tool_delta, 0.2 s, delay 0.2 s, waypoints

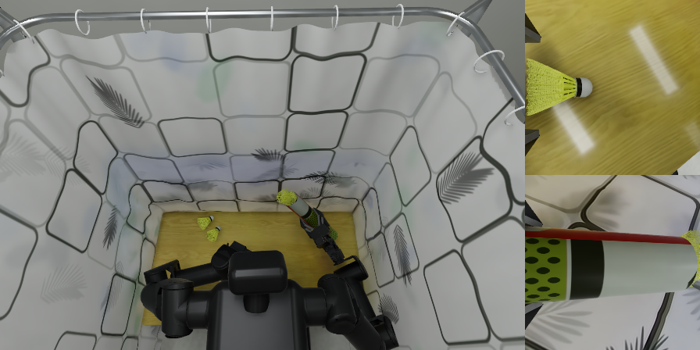R 193 1220 544, -50 -6 87, 77 -49 41, 66. L -31 1365 338, 30 95 -9, -50 8 -86, 80. Camera 1436, -1 85 52, 100 1 0

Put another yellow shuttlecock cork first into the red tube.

R500500500500500500458 L485501542498500500496
